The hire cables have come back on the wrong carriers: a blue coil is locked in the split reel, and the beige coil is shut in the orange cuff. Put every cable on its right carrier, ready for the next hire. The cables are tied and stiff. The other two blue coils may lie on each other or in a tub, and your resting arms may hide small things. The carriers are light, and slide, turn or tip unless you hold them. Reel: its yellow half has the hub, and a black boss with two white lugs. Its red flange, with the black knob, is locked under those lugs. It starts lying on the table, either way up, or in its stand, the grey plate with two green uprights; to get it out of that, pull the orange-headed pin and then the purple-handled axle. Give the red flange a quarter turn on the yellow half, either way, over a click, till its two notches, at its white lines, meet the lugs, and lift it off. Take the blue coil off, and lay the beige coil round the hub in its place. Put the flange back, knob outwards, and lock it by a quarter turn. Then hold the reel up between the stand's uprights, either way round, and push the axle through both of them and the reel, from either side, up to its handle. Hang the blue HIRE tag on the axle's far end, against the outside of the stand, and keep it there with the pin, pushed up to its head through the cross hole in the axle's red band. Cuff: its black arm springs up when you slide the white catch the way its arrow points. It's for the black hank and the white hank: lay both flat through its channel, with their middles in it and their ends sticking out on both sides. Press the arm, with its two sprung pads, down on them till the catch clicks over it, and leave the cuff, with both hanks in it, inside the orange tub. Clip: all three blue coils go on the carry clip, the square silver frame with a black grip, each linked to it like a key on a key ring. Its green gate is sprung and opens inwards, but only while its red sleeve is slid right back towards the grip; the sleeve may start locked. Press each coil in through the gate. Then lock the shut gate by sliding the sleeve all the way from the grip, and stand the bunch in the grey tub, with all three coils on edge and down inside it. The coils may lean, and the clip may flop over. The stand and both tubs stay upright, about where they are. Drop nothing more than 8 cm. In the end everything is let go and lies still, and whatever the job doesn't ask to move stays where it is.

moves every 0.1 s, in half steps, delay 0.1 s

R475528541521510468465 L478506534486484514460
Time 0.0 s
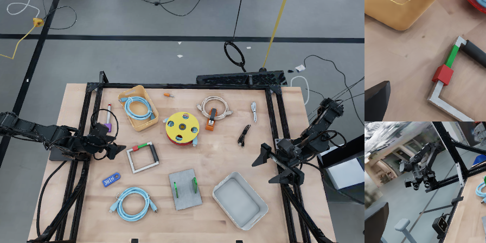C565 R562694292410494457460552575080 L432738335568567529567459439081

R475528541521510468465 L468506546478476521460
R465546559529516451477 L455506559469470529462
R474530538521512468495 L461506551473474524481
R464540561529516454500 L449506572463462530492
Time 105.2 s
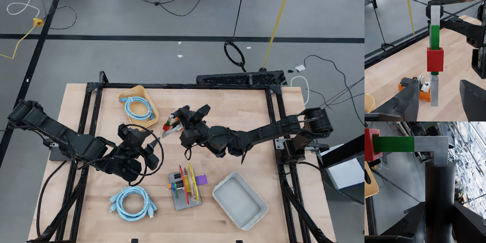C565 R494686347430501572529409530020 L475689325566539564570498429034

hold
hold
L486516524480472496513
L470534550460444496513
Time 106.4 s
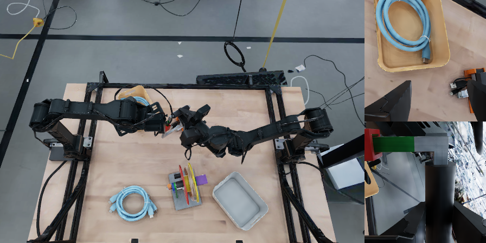C565 R494686347430501572529409530020 L459707353501586550587474543046

L461548564442422492500
L463546562442422492500
L460546563442420492500
L464544561443420490500
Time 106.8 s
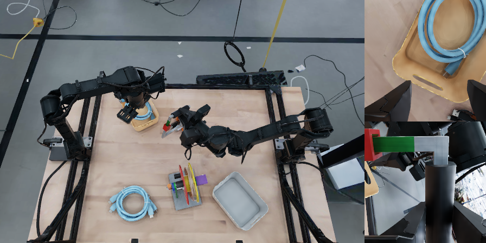C565 R494686347430501572529409530020 L451717366490599509548497588046

L478526534465452495500
L494508511488484498500
hold
hold
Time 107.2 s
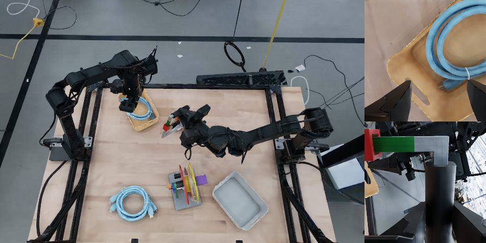C565 R494686347430501572529409530020 L447721372493599486522515596046

hold
L504544495504480508500
L506588489507458516500
L506606487508452519500
L502598488507458516500
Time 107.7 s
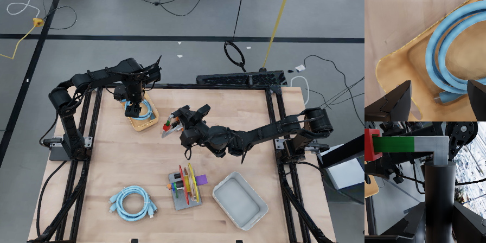C565 R494686347430501572529409530020 L448735370487598488499512599046

L498574490504478508500
L493556492502492504500
L497526497500498500462
L498508499499500502462
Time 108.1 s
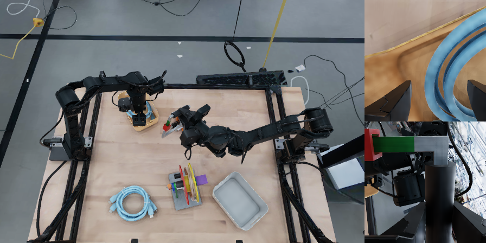C565 R494686347430501572529409530020 L447745369484598489489509599040

L500500500500500500474
L500500500500500500490
L498502499500500500490
L500500500500500500490
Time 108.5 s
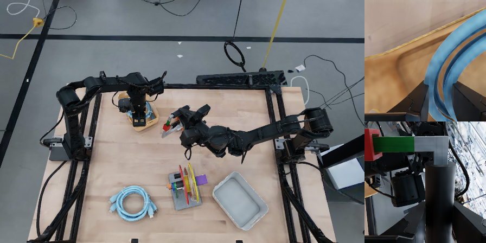C565 R494686347430501572529409530020 L447746369484598489489509599019

L497458497500502500490
L497418497503506500490
L490394484513534497490
L483392471522562495490
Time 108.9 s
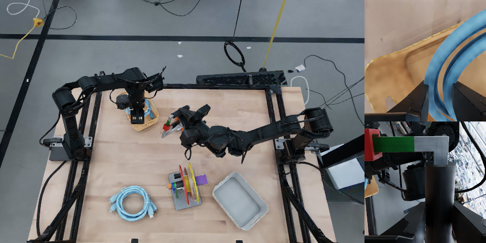C565 R494686347430501572529409530020 L447736368484598491493508599019

L481404467528576497490
L485414467530574498490
L489422468528574500490
L491424467530574501490
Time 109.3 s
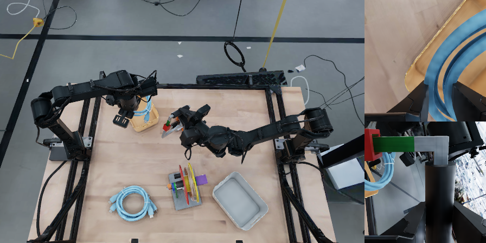C565 R494686347430501572529409530020 L444717361488598516542490590019

L494430467533574504490
L497432469535572505490
L501438470536570506490
L504444470538570507490
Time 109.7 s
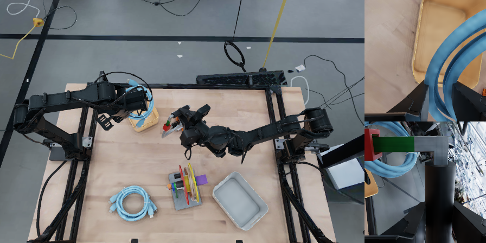C565 R494686347430501572529409530020 L443701354503590543584474548019

L508450468541568510490
L511456468542566511490
L515462469544564512490
L519468469547562512490
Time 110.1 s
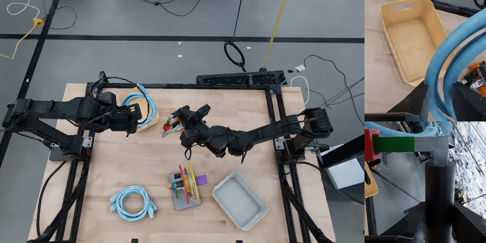C565 R494686347430501572529409530020 L445693348520578559596474503019

L527476470551560513490
L531484471554556513490
L539498470558552514490
L546508468560548515490
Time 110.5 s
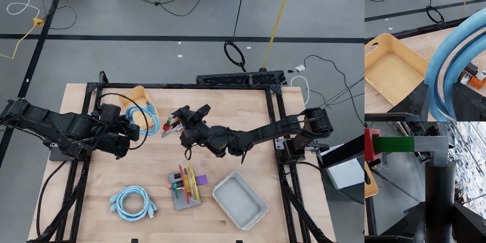C565 R494686347430501572529409530020 L451689342541557571589490456019

L553520473560540515490
L557530474558536514490
L550532479552528511490
L543528481544522510490
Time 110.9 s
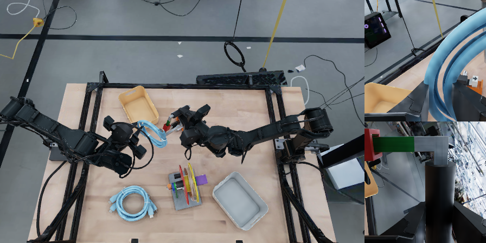C565 R494686347430501572529409530020 L462694336558532575572522434019

L523514490523510503490
L507504498506502499490
hold
hold
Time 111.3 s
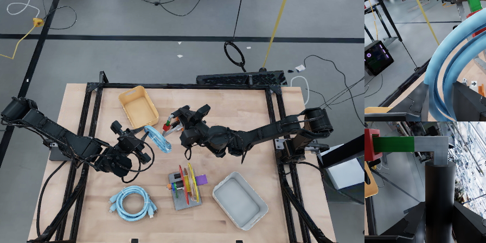C565 R494686347430501572529409530020 L466697335563523574566534433019

hold
hold
L517508517
L535518533
L540522540
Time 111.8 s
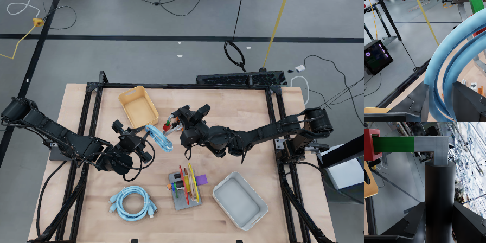C565 R494686347430501572529409530020 L468698337563523574567533433019

L537520537502500504490
L532520534
L529520531
L526522529
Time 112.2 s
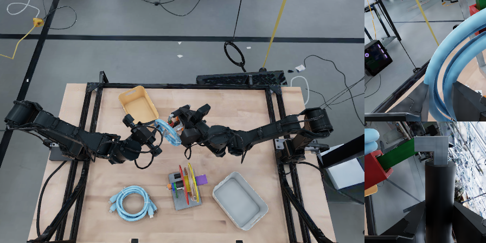C565 R495686348431501572529409529020 L476703344563524574566534433019

L524524527
L517532517
L508542509
L500546503
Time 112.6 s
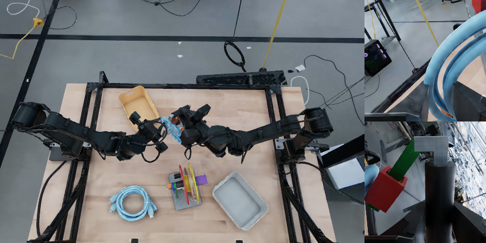C565 R495686348430501572529409529020 L480708348562524574567533433019

L497548500
L498528499
L498512499
hold
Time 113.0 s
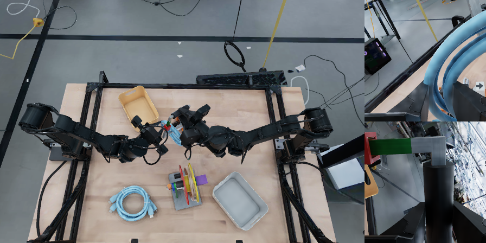C565 R494686347430501571530409530020 L480714348562524574566534433019

hold
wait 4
L499502502501500498515
L500500500501500498515
L500498500498500499511
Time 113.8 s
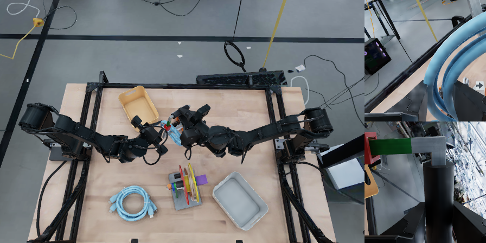C565 R494686347430501571529409530020 L479714348563523574566534433026

hold
hold
hold
hold
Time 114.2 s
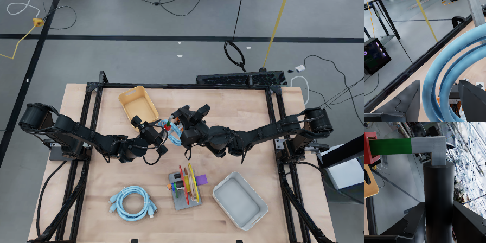C565 R494686347430501571529409530020 L479714348563524574566534433032

L472492467
L445484435
L442488422494502508500
L451498433486502517500
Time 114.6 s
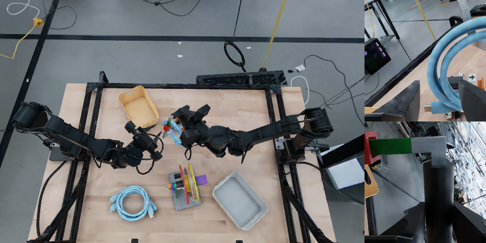C565 R494686347430501571529409530020 L473712339563524574566534433032

L457508429475506528515
L456518421466510536515
L448532402449514554509
L444544385438518568500
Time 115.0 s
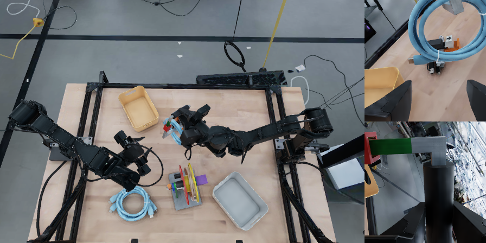C565 R494686347430501571529409530020 L464715324558551564555533423046

L438546376433518574500
L437546375433520574500
L437542375433520574500
L437540375431520576500
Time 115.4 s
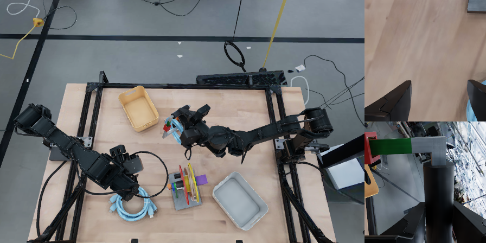C565 R494686347430501571529409530020 L451724300525594524532515406046

L461524425458512546500
L486506473486504514500
hold
hold
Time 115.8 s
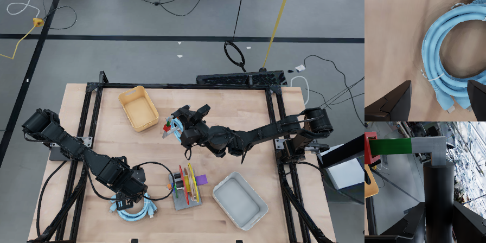C565 R494686347430501571529409530020 L445728287500600499523500403046

hold
hold
L499542504
L497586507
L497600507
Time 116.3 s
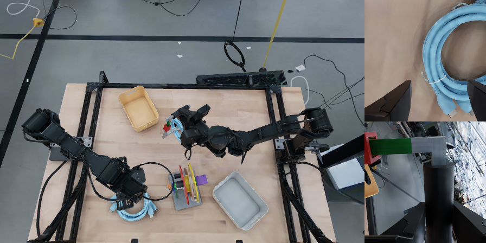C565 R494686347430501571529409530020 L445733288500600500524500403046

L498590506
L499568504
L500552503
L500526500499500502462
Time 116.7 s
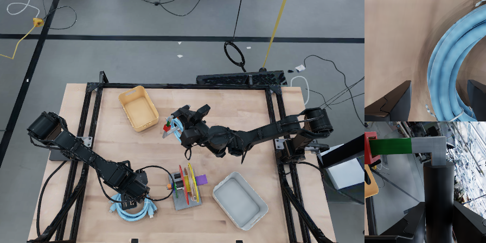C565 R494686347430501571529409530020 L444749289500600500524500403046

L500508500499500502462
L500500500500500500474
L498500499500500500487
L500500500500500500488
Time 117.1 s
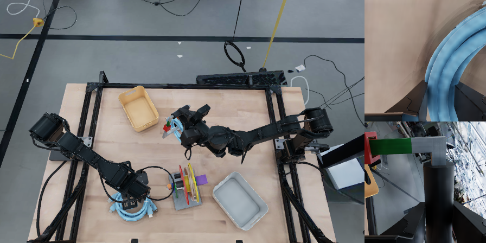C565 R494686347430501571529409530020 L444751289499600499524499403021

L500500500500500500488
hold
L500456503503500497490
L502410507504498495490
L515396523509514463490
L524408537514528434490
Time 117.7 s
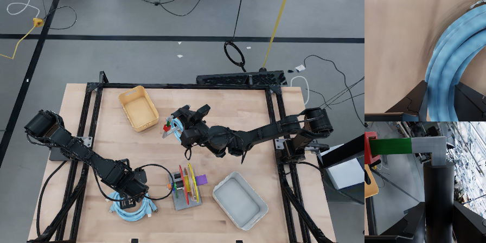C565 R494686347430501571529409530020 L445738291507600502522500403021

L530414549523532421490
L530412555528526420490
L532410562536514421490
L534408566538506420490
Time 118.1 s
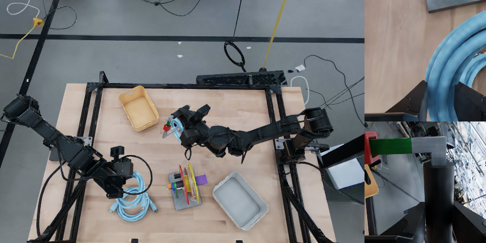C565 R494686347430501571529409530020 L450723300554583511505509401020

L535410577542492426490
L538412584543480427491
L534428582539470439491
L531444576533464447492
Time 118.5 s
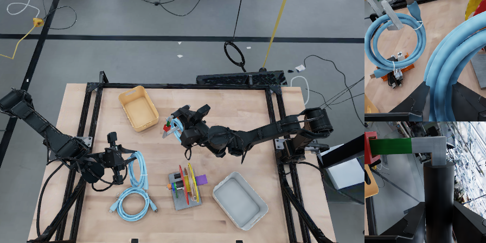C565 R494686347430501571529409530020 L458706315586540533521532408017

L526462567524464460490
L522472562518462468490
L522478559511460473490
L521482560510458475490
